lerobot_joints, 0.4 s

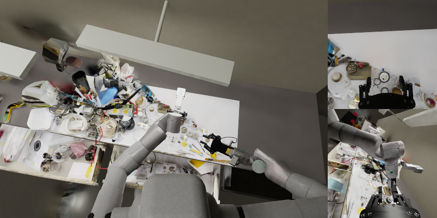R joints 39 83 -89 -108 19 -51 -8, 328 -170 197, 47 88 1, 76 -41 50, 23. L joints -43 0 52 -75 -83 49 66, 531 -65 62, 56 -14 -82, -24 -97 0, 70. Camera 44 35 1190, 41 -2 -91, -4 -100 0
{"right_j1.pos": 38.8, "right_j2.pos": 82.8, "right_j3.pos": -89.0, "right_j4.pos": -107.8, "right_j5.pos": 18.9, "right_j6.pos": -51.3, "right_j7.pos": -8.0, "right_grip.pos": 33, "left_j1.pos": -42.8, "left_j2.pos": -0.5, "left_j3.pos": 51.6, "left_j4.pos": -74.8, "left_j5.pos": -83.2, "left_j6.pos": 48.8, "left_j7.pos": 65.9, "left_grip.pos": 100}

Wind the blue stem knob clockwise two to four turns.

{"right_j1.pos": 38.7, "right_j2.pos": 82.8, "right_j3.pos": -89.1, "right_j4.pos": -107.8, "right_j5.pos": 18.9, "right_j6.pos": -51.3, "right_j7.pos": -8.0, "right_grip.pos": 34, "left_j1.pos": -45.0, "left_j2.pos": 0.5, "left_j3.pos": 55.2, "left_j4.pos": -73.8, "left_j5.pos": -86.4, "left_j6.pos": 46.4, "left_j7.pos": 65.8, "left_grip.pos": 100}
